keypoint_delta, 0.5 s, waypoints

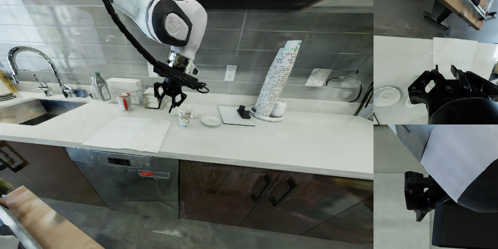R -89 206 459, -34 94 -1, -94 -34 9, 45. Camera 374, 2 53 85, 100 -3 0

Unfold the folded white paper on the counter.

R500500504508501497499500499
